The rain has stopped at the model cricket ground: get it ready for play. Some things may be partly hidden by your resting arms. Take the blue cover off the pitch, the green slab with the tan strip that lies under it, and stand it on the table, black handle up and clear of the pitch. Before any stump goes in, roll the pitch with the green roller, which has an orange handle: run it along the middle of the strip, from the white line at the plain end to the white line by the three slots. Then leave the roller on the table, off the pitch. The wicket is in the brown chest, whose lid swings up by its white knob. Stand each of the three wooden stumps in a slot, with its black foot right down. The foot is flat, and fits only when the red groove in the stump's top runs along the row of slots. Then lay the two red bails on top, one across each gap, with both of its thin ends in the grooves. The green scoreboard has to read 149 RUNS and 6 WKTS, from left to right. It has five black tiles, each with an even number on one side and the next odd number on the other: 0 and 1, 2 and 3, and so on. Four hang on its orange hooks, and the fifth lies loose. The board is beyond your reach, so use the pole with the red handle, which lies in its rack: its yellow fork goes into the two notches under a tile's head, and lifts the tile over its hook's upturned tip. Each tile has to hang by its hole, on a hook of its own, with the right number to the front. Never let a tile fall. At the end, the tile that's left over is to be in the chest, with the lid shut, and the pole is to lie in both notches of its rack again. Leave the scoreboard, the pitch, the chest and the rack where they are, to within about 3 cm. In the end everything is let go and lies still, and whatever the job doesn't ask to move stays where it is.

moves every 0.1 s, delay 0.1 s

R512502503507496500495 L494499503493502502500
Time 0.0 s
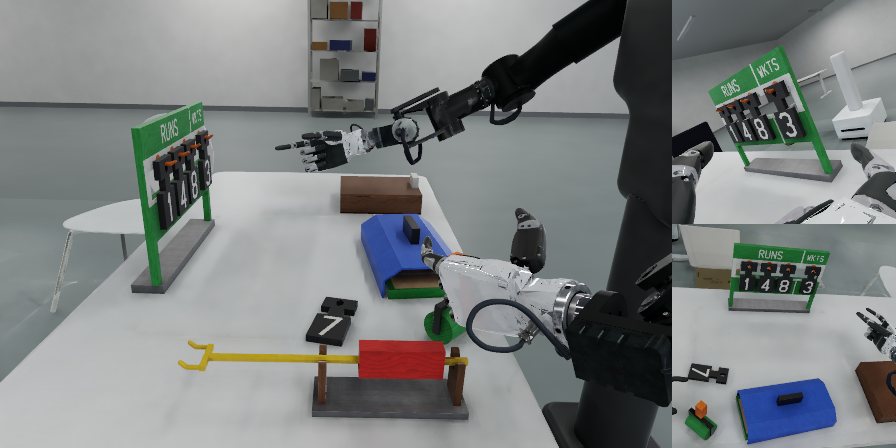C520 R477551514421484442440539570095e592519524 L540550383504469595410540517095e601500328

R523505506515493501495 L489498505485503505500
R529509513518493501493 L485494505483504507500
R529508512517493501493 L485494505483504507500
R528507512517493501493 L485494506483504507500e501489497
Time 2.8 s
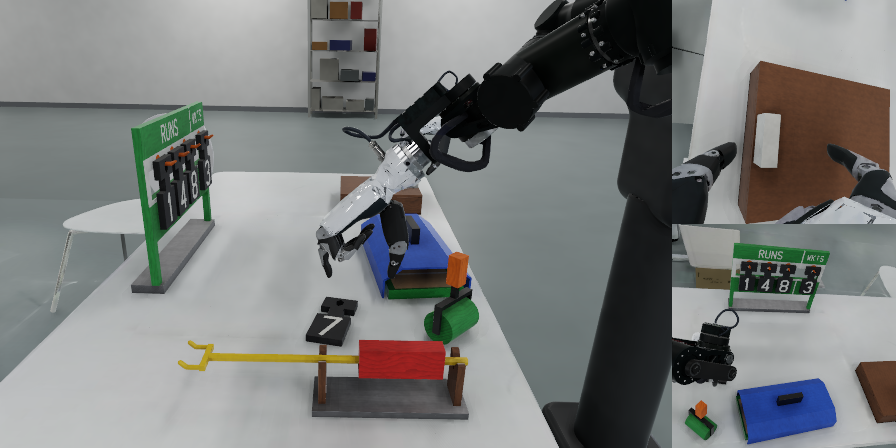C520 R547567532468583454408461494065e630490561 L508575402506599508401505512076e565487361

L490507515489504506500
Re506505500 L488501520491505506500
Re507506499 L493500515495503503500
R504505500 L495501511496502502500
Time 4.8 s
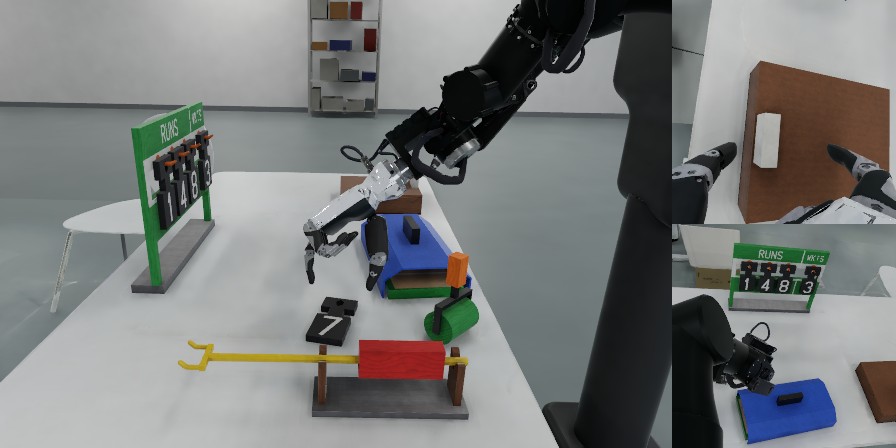C520 R547567532468583454408461494065e633493561 L502581408496599484402499519072e560484389

L502514498
L502512499
L502510499
L501508499e501502507
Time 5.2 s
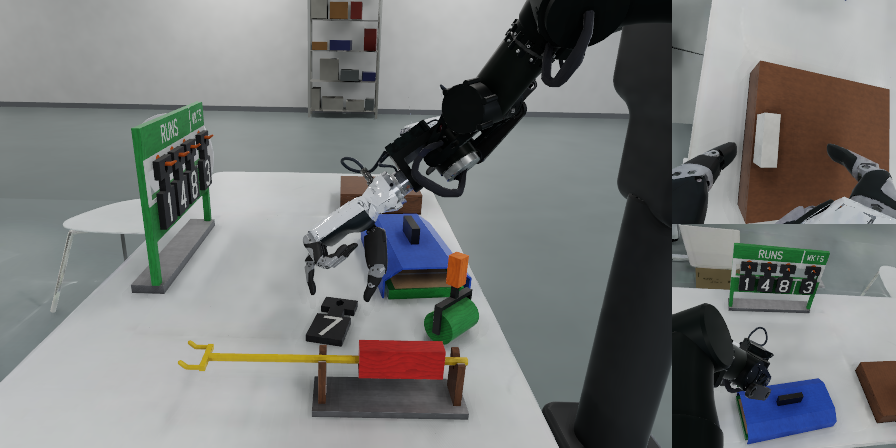C520 R547567532468583454408461493065e633493561 L503585408496599484402499519070e560487390

L501507500e501501508
L499504504
L500503501
L501505500
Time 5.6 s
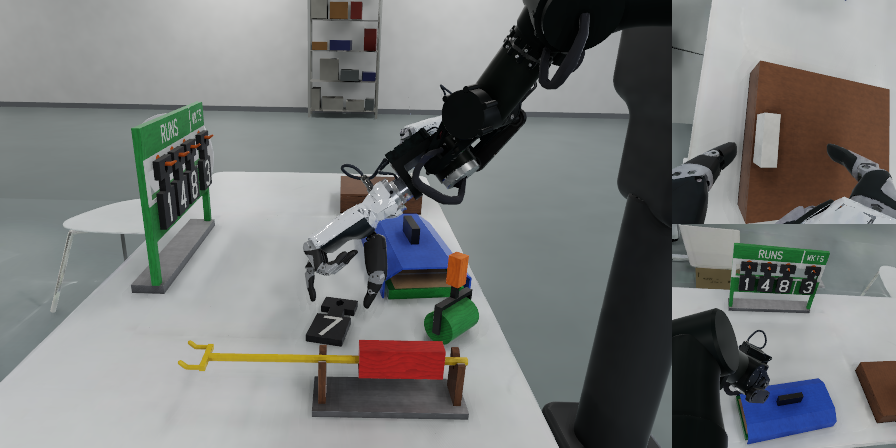C520 R547567532468583454408461493065e633493561 L503587407496599484402499519070e560488392

L501506500
L501505500
L501503500
hold
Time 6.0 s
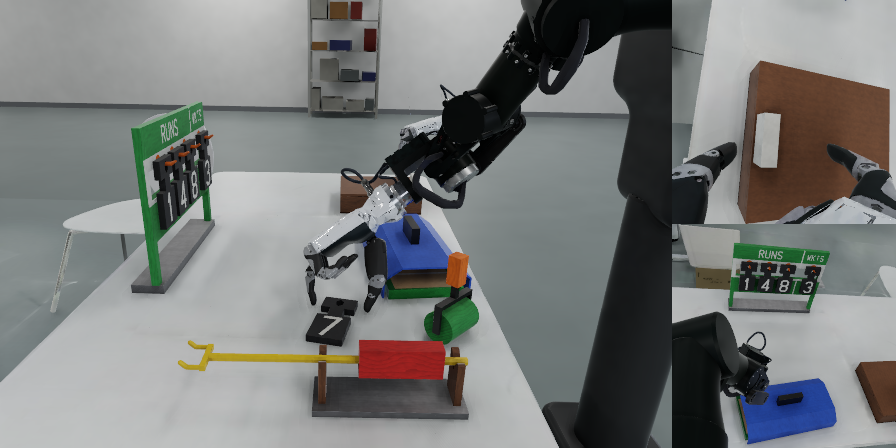C520 R547567532468583454408461493065e633493561 L503588407496599484402499519070e560489392

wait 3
L500500500
L500500500501500500460
L500500500501500500460
L500500499500500500460
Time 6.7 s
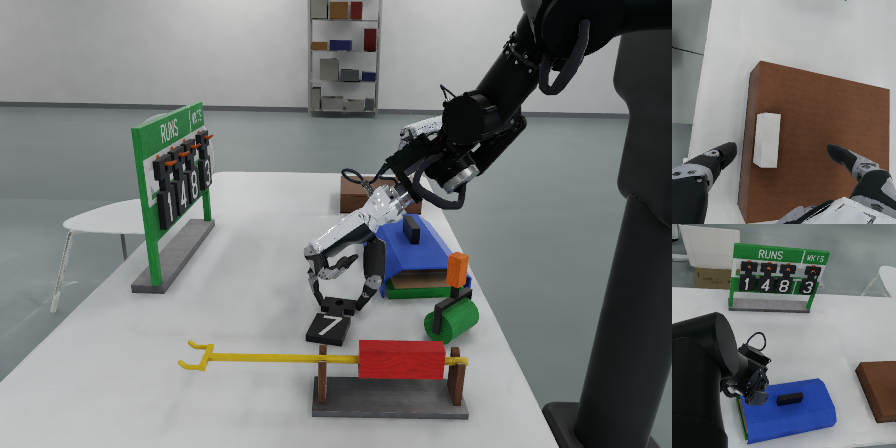C520 R547567532468583454408461493065e633493561 L503588407496599484402499519048e560489392

L500500500500500500460
L500500500500500500460
L500496500
L500492500
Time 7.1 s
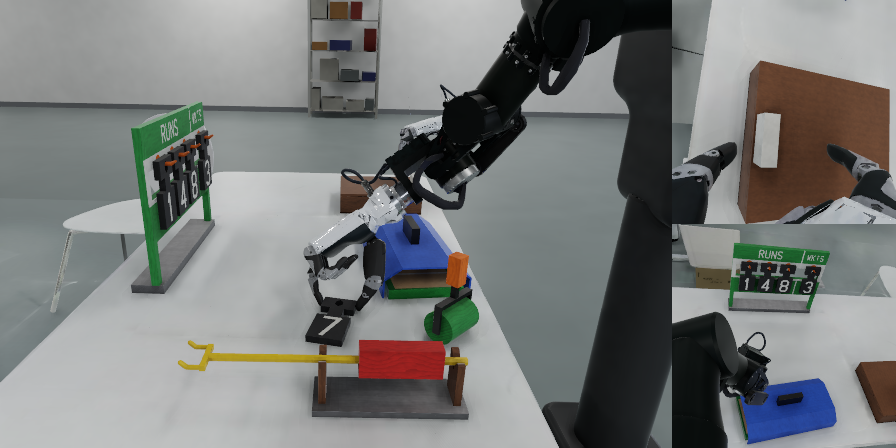C520 R547567532468583454408461493065e633493561 L503588407497599484402500519048e560488392

L499490507500507500490
L499491513500514501490
L499491516500517501490
L500491516500517500490
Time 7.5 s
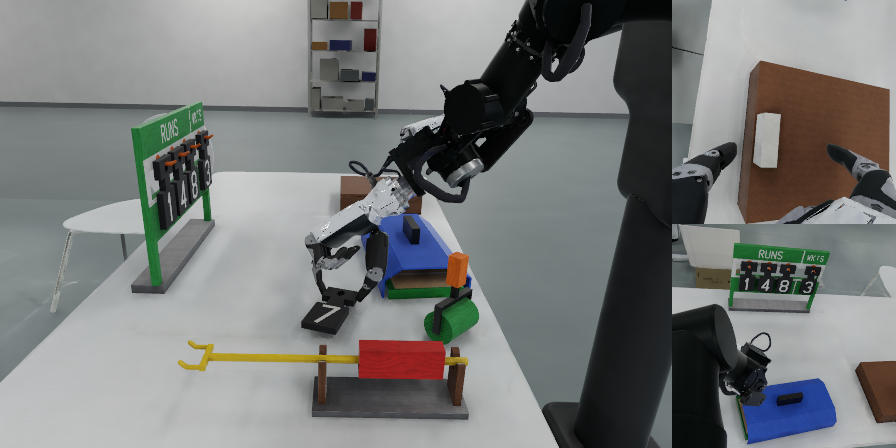C520 R547567532468583454408461493065e633493561 L503585413493599485408500539048e560484391

L499491516500517500490
L499491515500517501490
L499492515501517501490
L499493516501517500490
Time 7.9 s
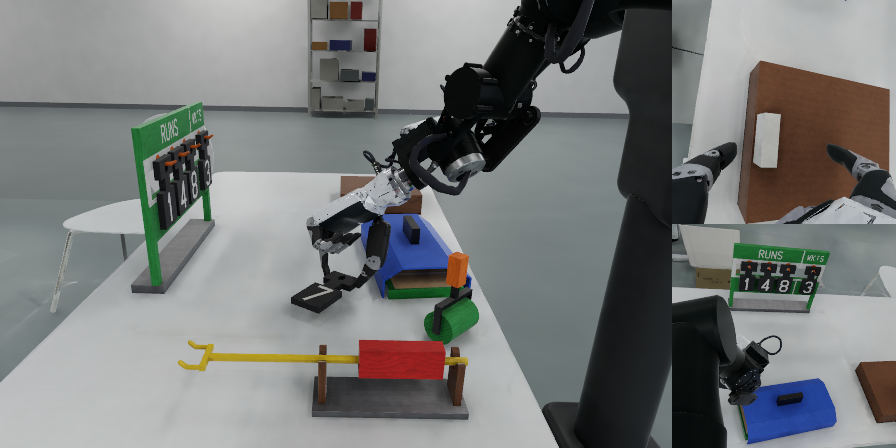C520 R547567532468583454408461493065e633493561 L503583419490599487420500559048e560481391

L499494515500516500490
L499494515500516501490e499500490
L499495516500517501490e499502489
L500499510500515500490
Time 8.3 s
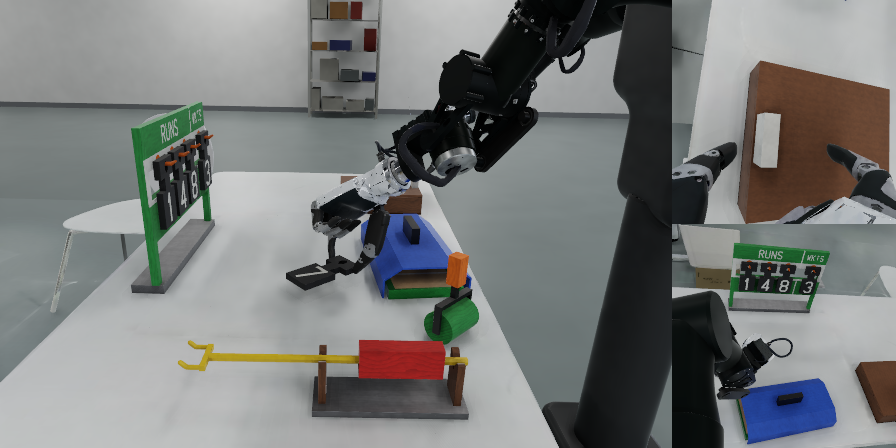C520 R547567532468583454408461493065e633493561 L504581427487599490438500578048e560481389

L501499513500516500490
L502500515500517500490
L502501516500517501490
L503502516500517500490e500511495
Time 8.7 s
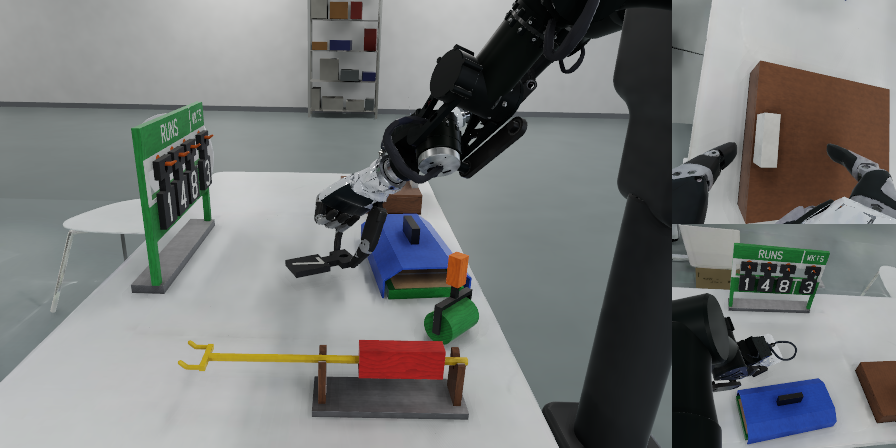C520 R547567532468583454408461493065e633493561 L504581433485599494459499591048e560483388

L503503516500517500490e500514495
L501505510500515500490
L503504513500515500490
L503503514500513500490
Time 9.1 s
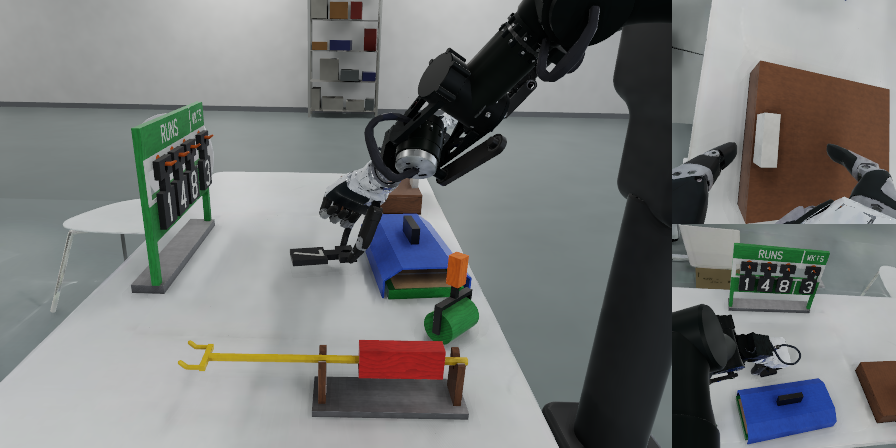C520 R547567532468583454408461493064e633493561 L505582440484599498483499599048e560488388

L503503511500510500490
L502502507500506500490e501510497
L502502506500505500490e501510495
L500503501500504500490
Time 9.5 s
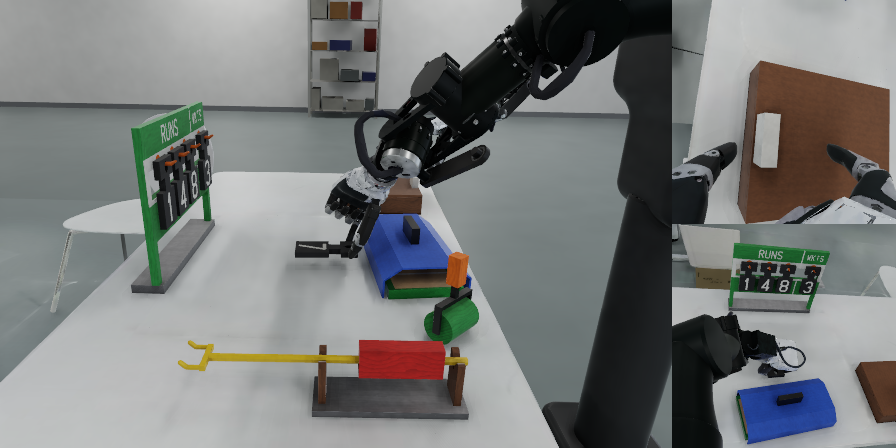C520 R547567532468583454408461493064e633493561 L506582444483599500495500600048e561492389

L500502503500505500490
L501501506500506500490
L502502507501506500490
L502502506501506500490
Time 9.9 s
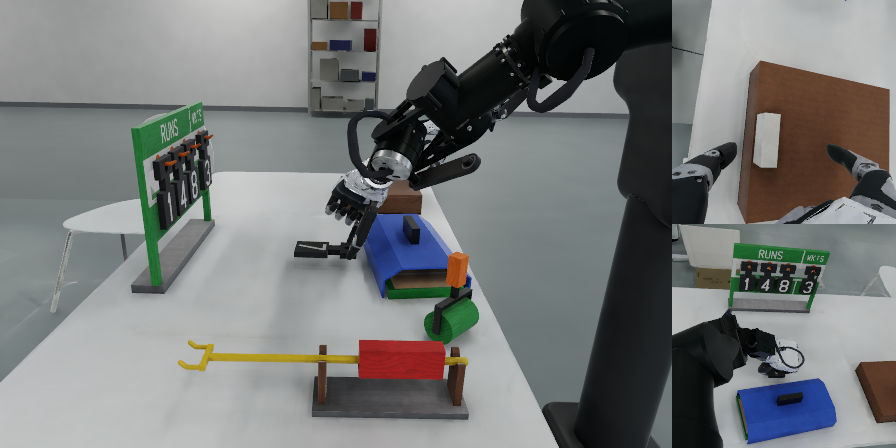C520 R547567532468583454408461493064e633493561 L506583446483599501503499600048e561495390

L502501504500503500490
L501500502
Le500503497
hold
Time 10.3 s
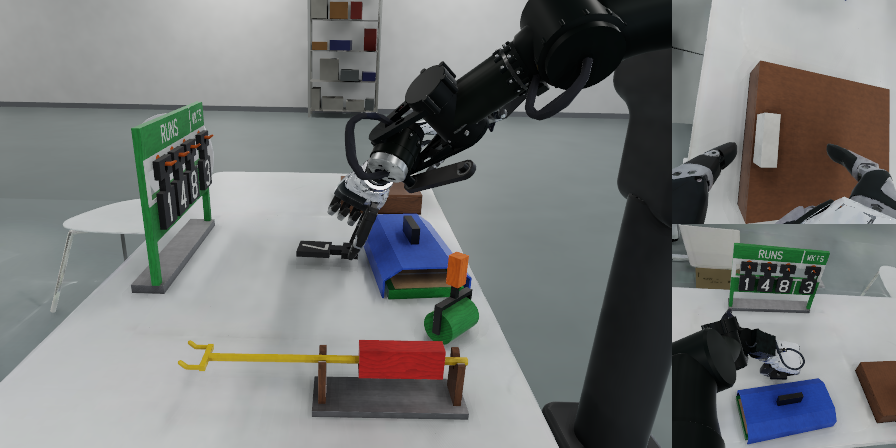C520 R547567532468583454408461493064e633493561 L507583447483599502506499600048e562496391

L499502497
L500501499
L500499502
hold
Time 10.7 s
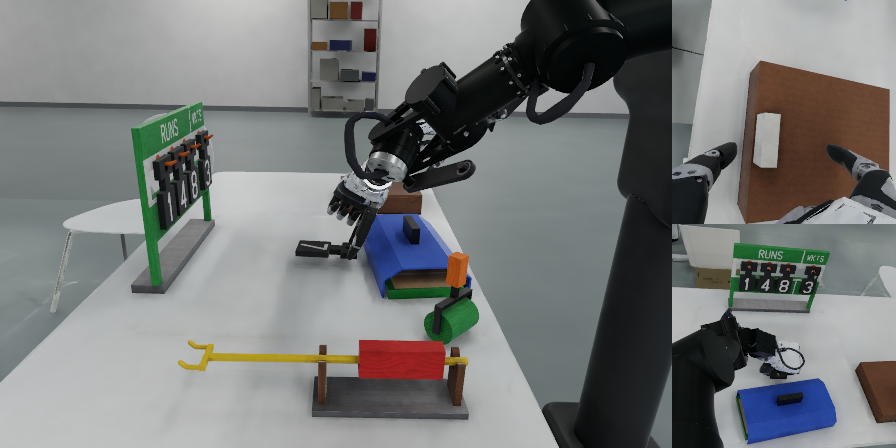C520 R547567532468583454408461493064e633493561 L507583447484599502505499600048e562497390

hold
hold
hold
hold
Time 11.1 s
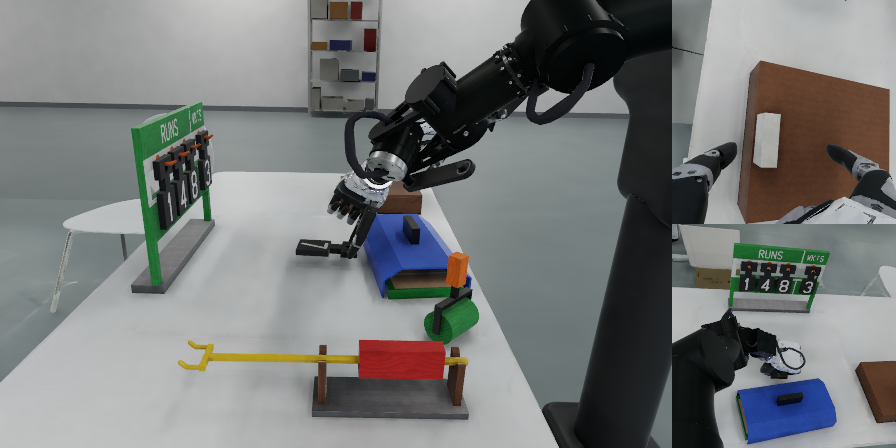C520 R547567532468583454408461493064e633493561 L507583447483599502506499600048e562498390

hold
L502508499
L505515498500500499490
L506514500
L504509501
L502504502500501499523
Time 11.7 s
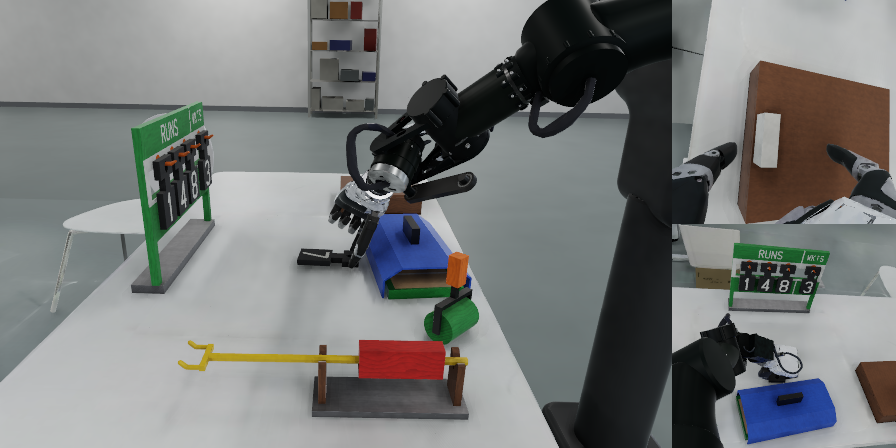C520 R547567532468583454408461493064e633493561 L508588446484599502505499600048e563501391

L502502502500501499523
L501500502500500500517
L501500502500500500505
hold
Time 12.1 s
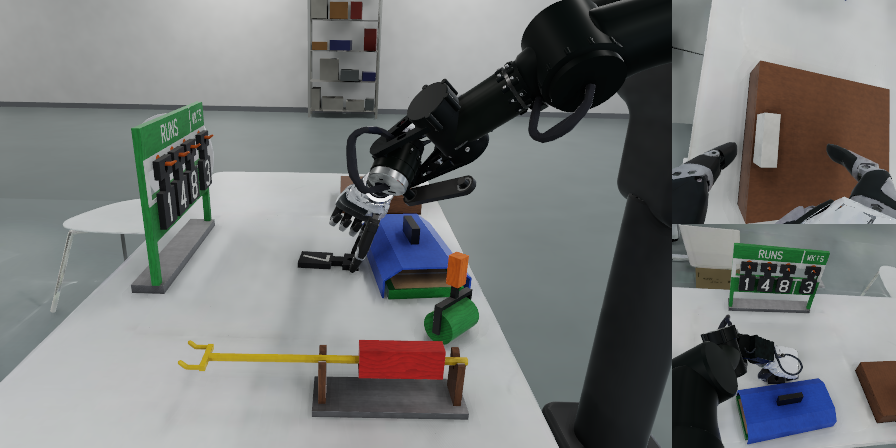C520 R547567532468583454408461493064e633493561 L508588446485599501505499600057e563502391

hold
hold
L499483501
L498467501
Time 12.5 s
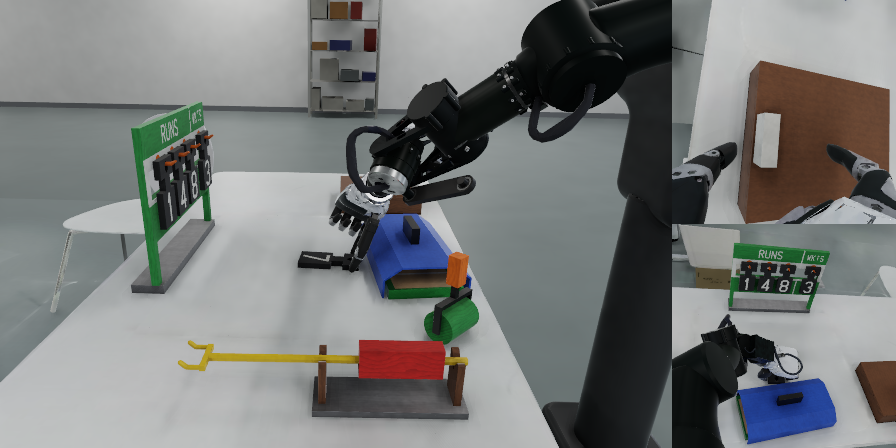C520 R547567532468583454408461493064e633493561 L509587447486599501506500600057e562498390

L492456498501498501500
L492456498501497500500e494468480
L497465498503491496500e497477478
L501476495505486493500
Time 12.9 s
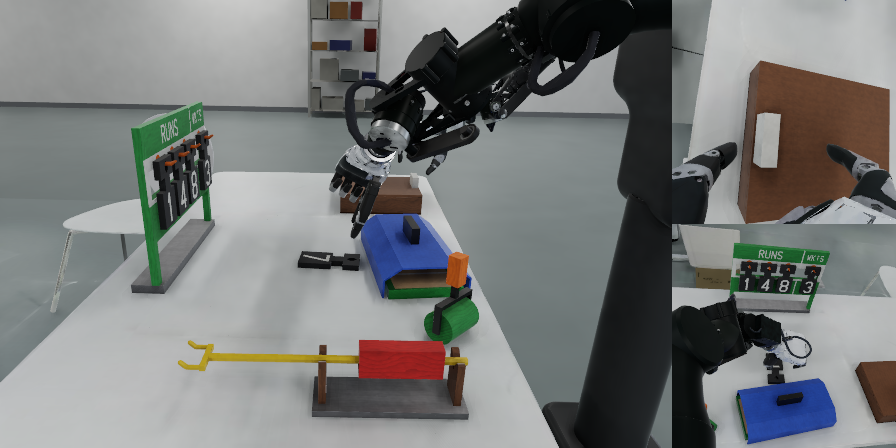C520 R547567532468583454408461493064e633493561 L508571447489599503500497600057e560487384

L504483497506485492500
L504487498506484492500
L505491497505485491500
L505491497505485491500
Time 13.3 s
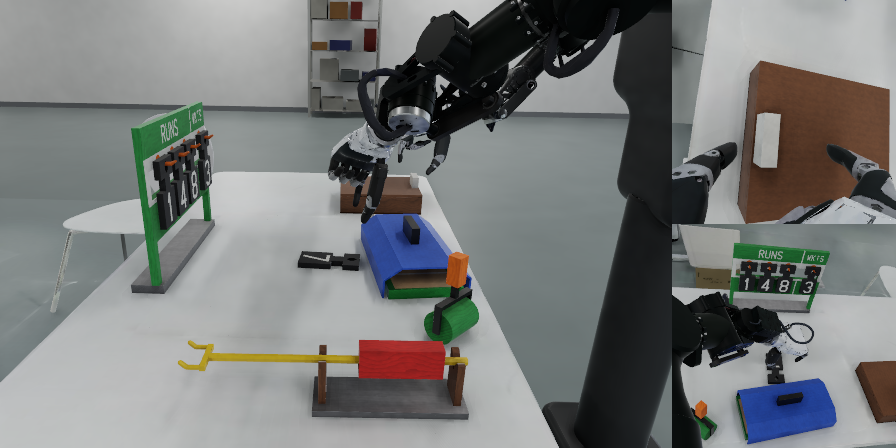C520 R547567532468583454408461493064e633493561 L511565447502599512473489596057e560482377

L505491498506484492500
L506492498506485492500
L507494498506485491500
L507496498506485491500
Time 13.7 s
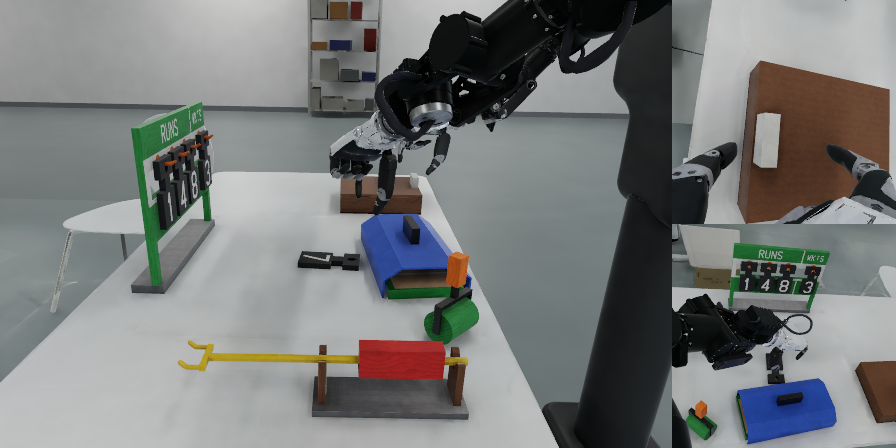C520 R547567532468583454408461493064e633493561 L514562447510597523451485586057e561481372

L508498497505485491507
L509499497505485491507
L510499498506485491506
L510501497506485490500
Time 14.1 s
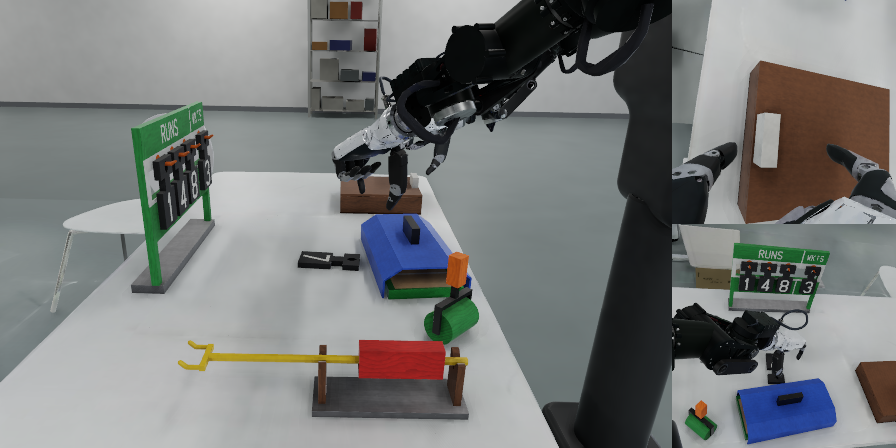C520 R547567532468583454408461493064e633493561 L517561447516593533433485573061e562482368

L510501497505485490500
L510502498505484491500
L511502499506485491500
L512504498506485491500
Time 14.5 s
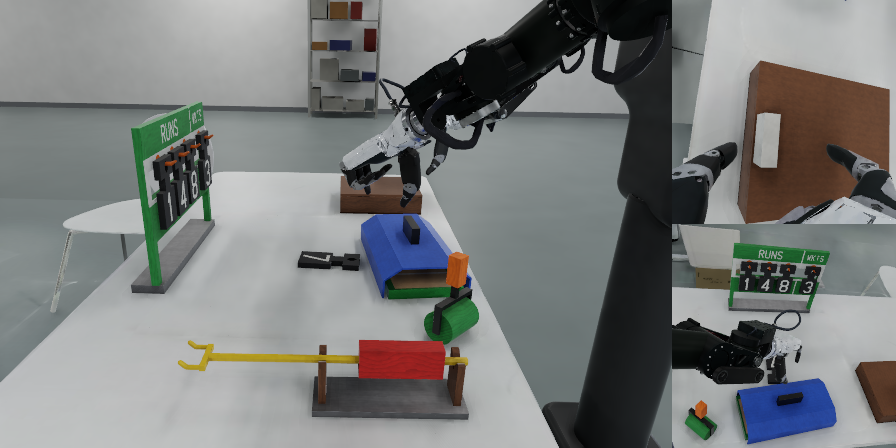C520 R547567532468583454408461493064e633493561 L522561447519587545417490555062e563484364

L511504497505485491500
L512505498506485490500
L512505499506485491500
L513506498505485491500
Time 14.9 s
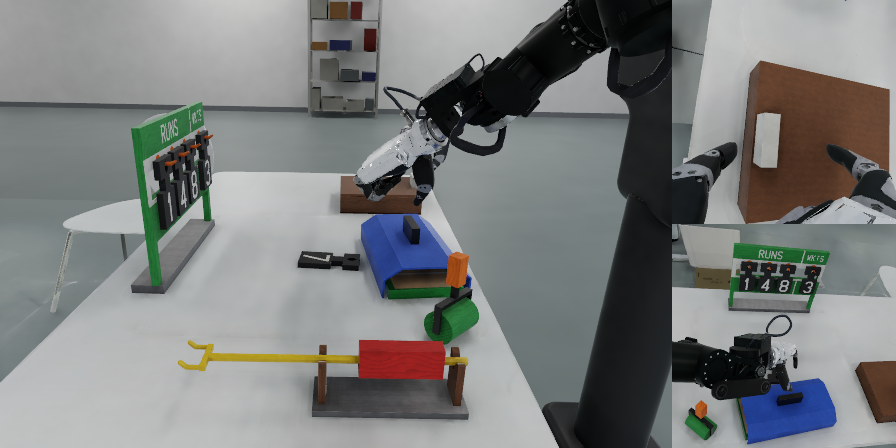C520 R547567532468583454408461493064e633493561 L527562447518580557406497534062e564487362

L508503499503492494500
L507503499503493495500
L506502499504490494500
L508504498503491494500e499498502
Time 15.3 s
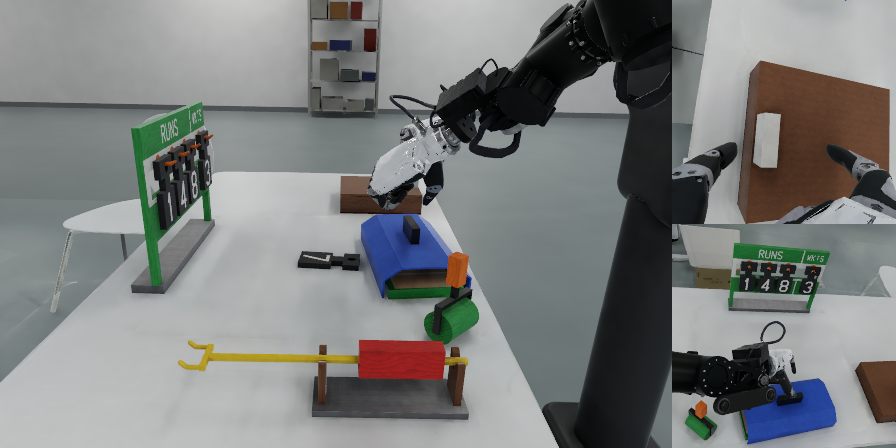C520 R547567532468583454408461493064e633493561 L530563447517575564402504520062e564489361

L505503498502495497500e498493505
L503498502502496498500
L504499502502494496500
L506501501503493496500
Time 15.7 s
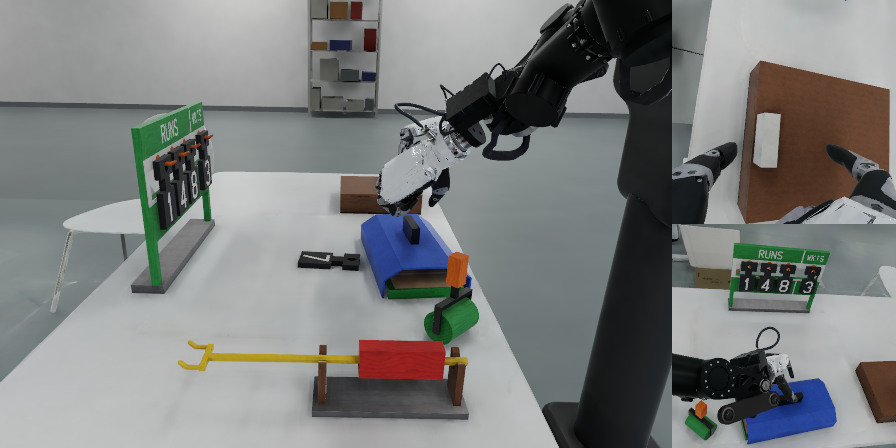C520 R547567532468583454408461493064e633493561 L532563447515572568401509511062e564488362

L507503500503493495500
L506503500502495496500e498495504
L502502500e497493505
L499496503
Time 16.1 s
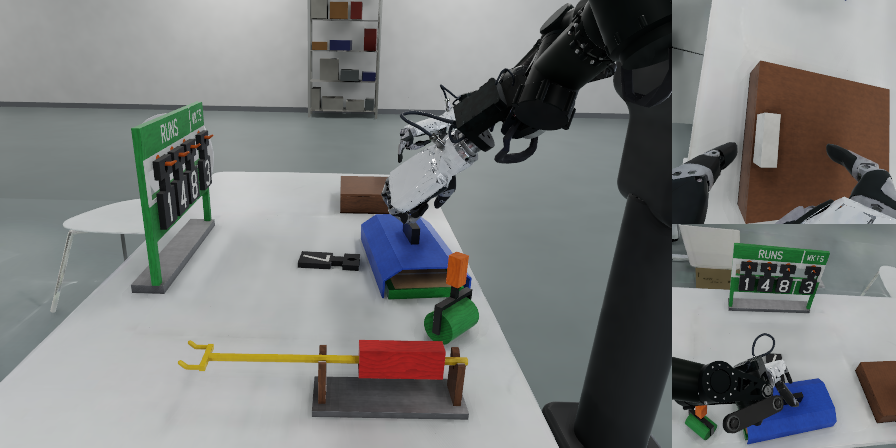C520 R547567532468583454408461493064e633493561 L534564447513569571401514505062e564488362

hold
hold
hold
L500511500
L500521500
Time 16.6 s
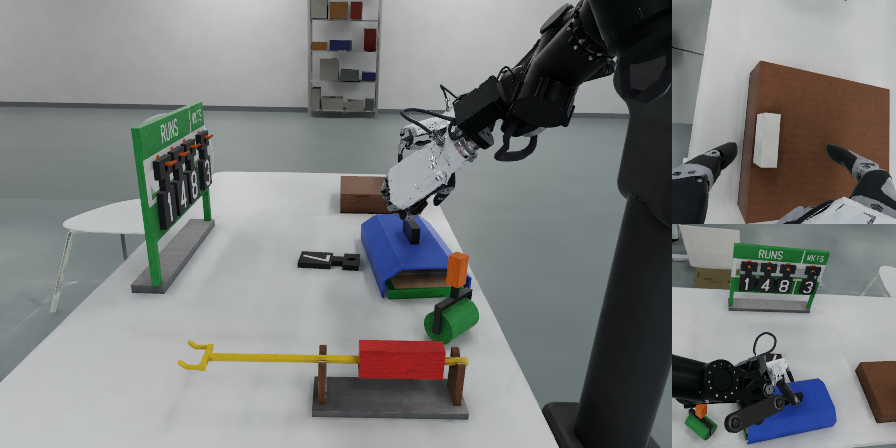C520 R547567532468583454408461493064e633493561 L533566447512569571401513505062e563490364

L502528500
L502527501
L502517500
L502506500499501500460
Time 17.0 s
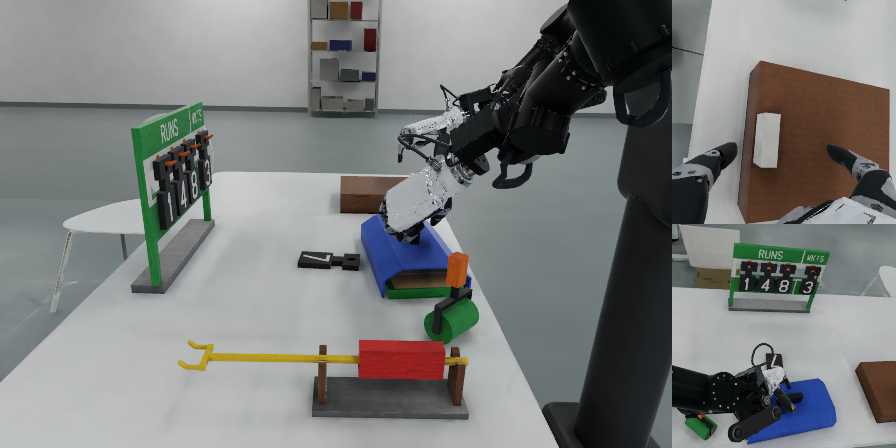C520 R547567532468583454408461493064e633493561 L534574447513569571401513505062e564494365

L500501500499501500460
L500501500500500500460
L499500500500500500477
L500501500500500500492
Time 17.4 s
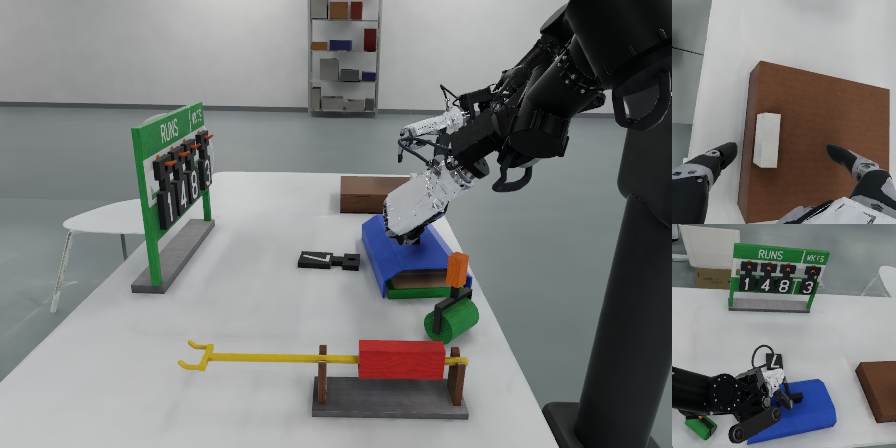C520 R547567532468583454408461493064e633493561 L534574447513570571401513505014e564494365

L501501500500500500491
L501501499500500500491
L501490499
L500479499
L498473501
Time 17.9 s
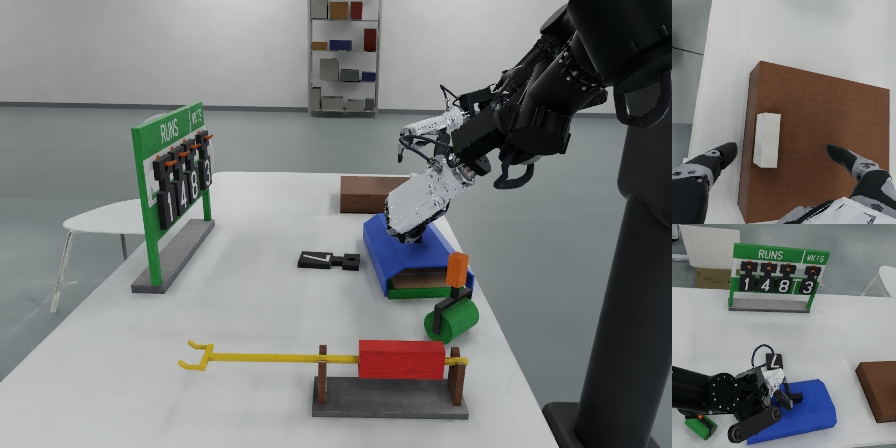C520 R547567532468583454408461493064e633493561 L534571447513570571401514505014e563492365

L498473500
L498483500
L497493500e499490502
L499498499e499494503
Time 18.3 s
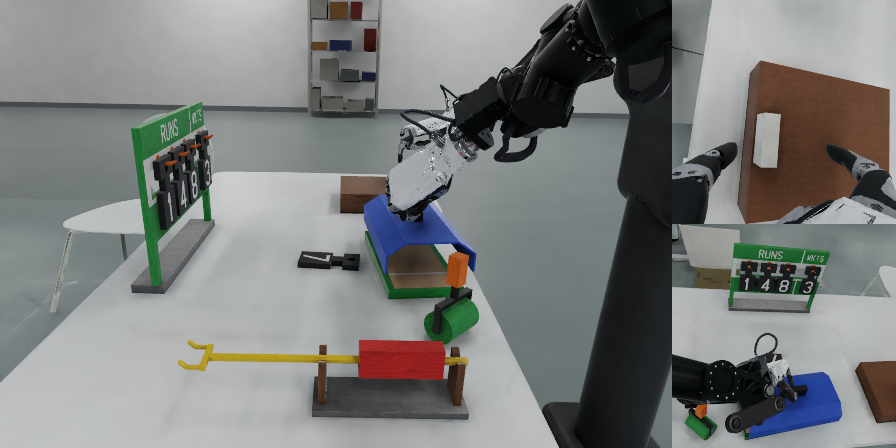C520 R547567532468583454408461493064e633493561 L534565447513570570401514505014e563487363

L498496502
L499498501
L498498501
hold
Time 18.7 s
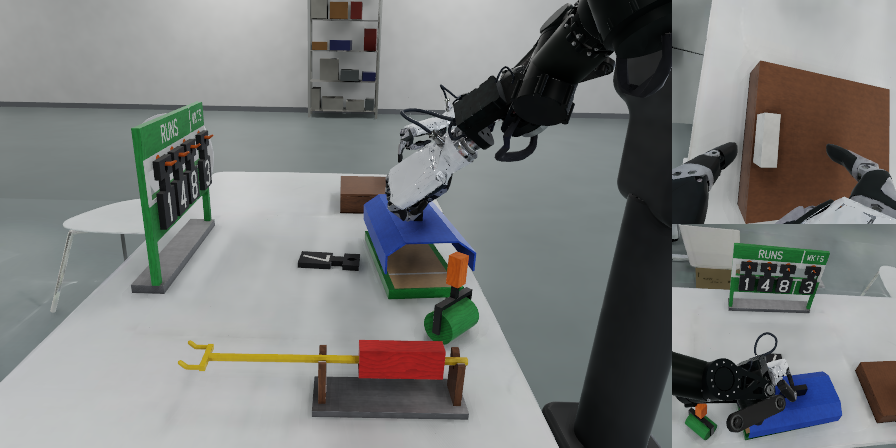C520 R547567532468583454408461493064e633493560 L534564447513570571401513505014e563486364

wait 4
R501507497 L488500491500494500491
R502514494 L476500482500488500491
R502515494 L476501481500488500491
R500514497 L477502481500488500491
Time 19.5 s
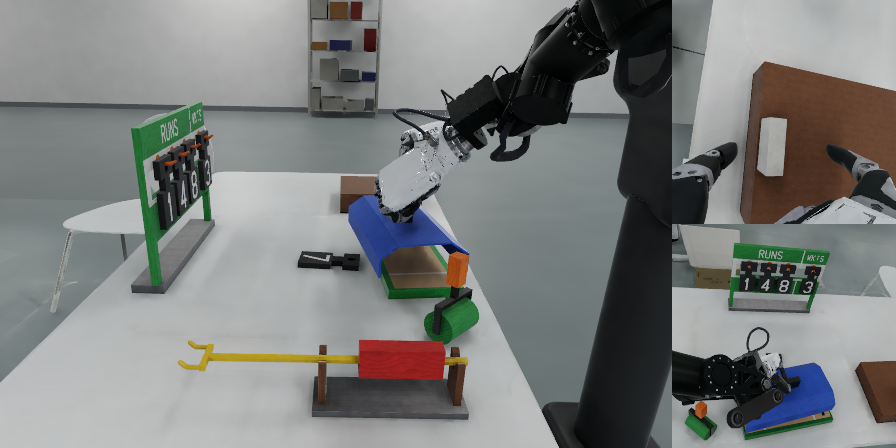C520 R547572530468583454408461493064e633497560 L525564441503569572401513491014e563486363

R500515499 L474501479499486500491e499496501
R500512498e505517495 L477501481499488500491e499494503
R500506498499500500495e507513496 L475498485500489501491
R503505499499501499495 L473499482500487500491
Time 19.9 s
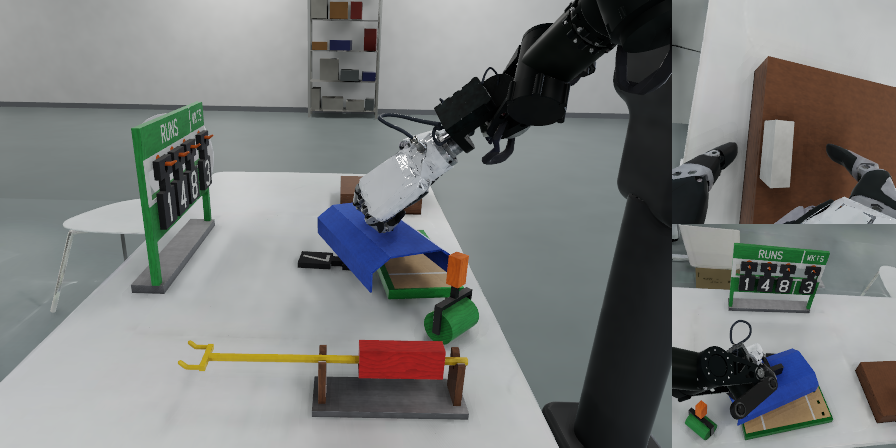C520 R547575530467583454408460494062e633501559 L516564434491570571404513475014e563485362

R502502500500500500493 L478501483500488500491
R500499500500500500493 L478502483500488500491
R500500500500500500493 L475502481500487500491e497496508
R499499500500500500493e505505498 L478501483500489500491e497494509
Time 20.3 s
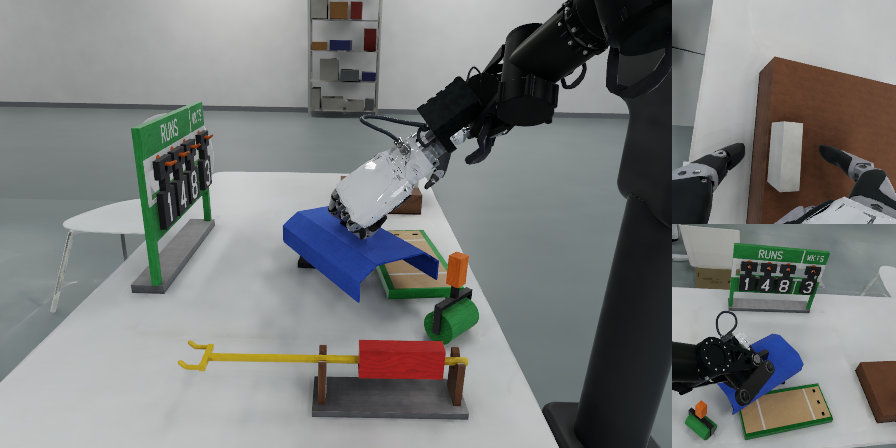C520 R548576530468583454408461494051e634502558 L507566425478570568411514456014e563486363

R499499500500500500493e506506498 L475496487500490502491
R503503499499500500493 L473499483500487501491
R500500500500500500493 L478501484500488500491
R499500501500500500493 L478502484500488499491
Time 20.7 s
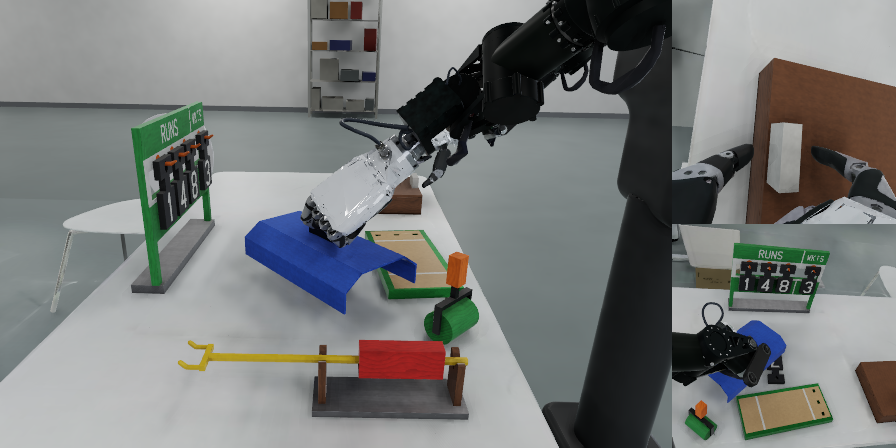C520 R548576530468583454408461494038e635503558 L496564419465570563419512442014e562485367

R499499500500500500493 L475502481500487499491e496498516
R500500501500500500493 L479502484500489500491e496496517
R498489500500500493493 L476500489500490502491
R496479500500500486493e498476508 L474508485499488501491
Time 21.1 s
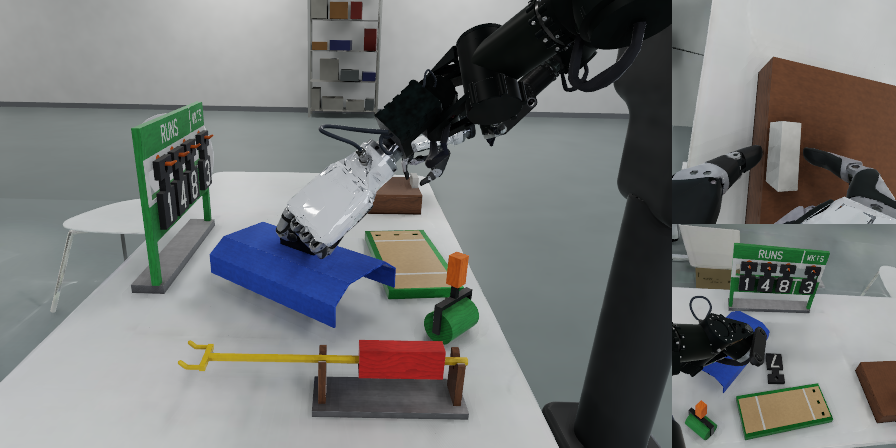C520 R548575530472584453406466495026e635501558 L486565411455569556431512429014e561486372

R494478502501500491493e499481506 L485511489499492500491
R493479502501500490493 L497519499
R492476501500500484494 L500528501e501516514
R484467502500499485495 L503524501e500511512
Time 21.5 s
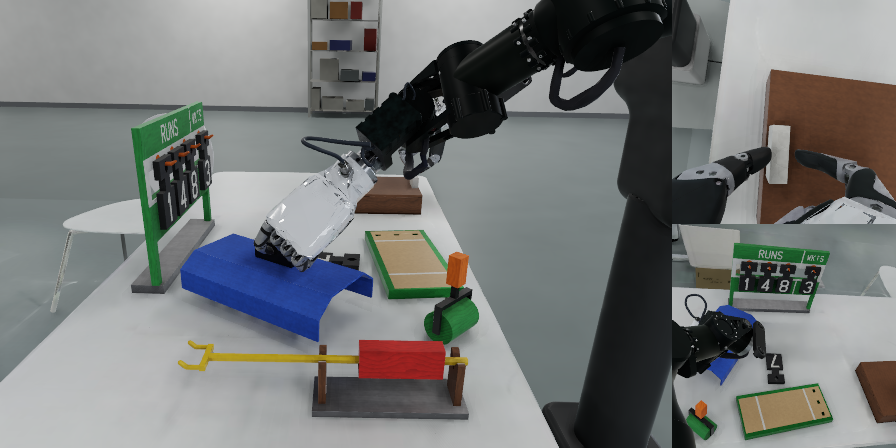C520 R546566530494588453401490494012e631493560 L481573407450570552436511424014e561491377

R483468502500499485495 L502511504
R480469502501500485495 L501505501501500499540
R477469501501500485500 L501503500500499499540
R477472498499500487500 L501487500500499500535
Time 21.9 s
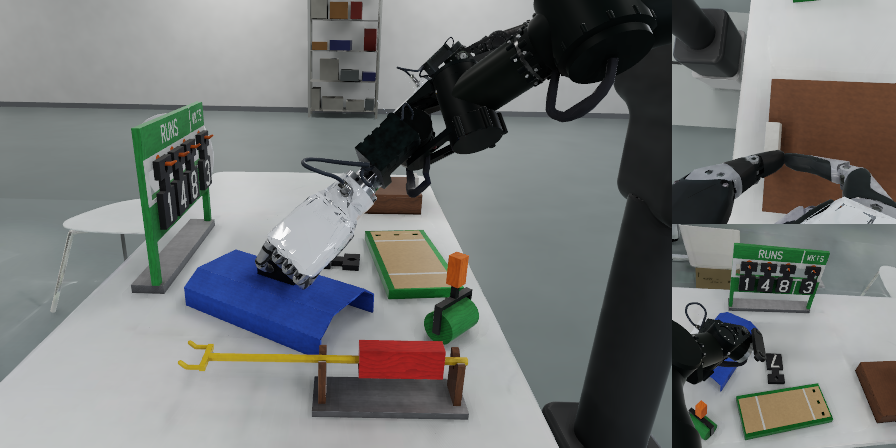C520 R542556531515588455401515494000e623490560 L481574408450570552436512424040e560491379

R477476497499500489500 L502472500500500500517
R482482497499499491500 L498468498500500500508e498469497
R483484496499499493500 L505470496497506500500e500464494
R485487497499500492500e470488489 L511468499494513501500
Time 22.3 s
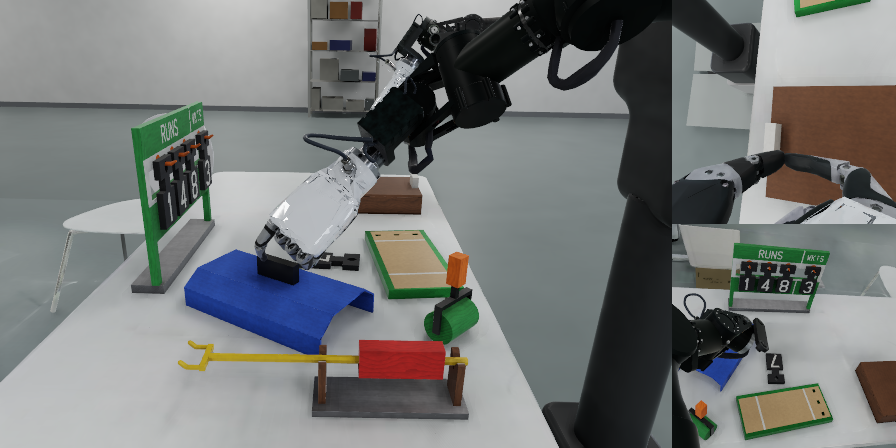C520 R535550531530584454405530494000e610490556 L484565408454572552434511426053e560482376

R485487496499500492500e469483487 L515476495492514501500
R483483498500500494500 L517486493492515501500
R488488496 L519492494492516501500
R492491497 L519493493492515501500e506476495
